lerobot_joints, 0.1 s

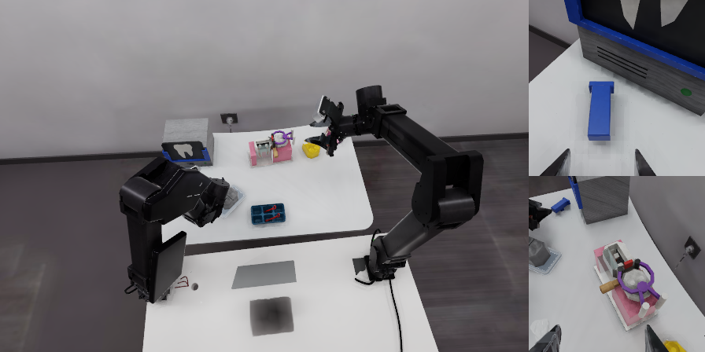R joints 3 91 64 -29 -48 -51, 372 -163 238, 32 76 -56, 92 -38 1, 52. L joints -35 116 30 35 -52 -47, 334 221 46, 75 40 -52, 48 -88 2, 38. Camera -115 12 931, 46 -3 -89, -10 -100 -2
{"right_j1.pos": 3.4, "right_j2.pos": 91.3, "right_j3.pos": 64.2, "right_j4.pos": -29.1, "right_j5.pos": -47.9, "right_j6.pos": -51.3, "right_grip.pos": 60, "left_j1.pos": -35.1, "left_j2.pos": 116.1, "left_j3.pos": 29.9, "left_j4.pos": 35.1, "left_j5.pos": -51.7, "left_j6.pos": -46.5, "left_grip.pos": 43}

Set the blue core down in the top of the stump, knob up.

{"right_j1.pos": 3.2, "right_j2.pos": 90.6, "right_j3.pos": 63.0, "right_j4.pos": -26.9, "right_j5.pos": -48.9, "right_j6.pos": -49.7, "right_grip.pos": 61, "left_j1.pos": -35.1, "left_j2.pos": 115.9, "left_j3.pos": 29.6, "left_j4.pos": 34.9, "left_j5.pos": -53.3, "left_j6.pos": -46.6, "left_grip.pos": 45}
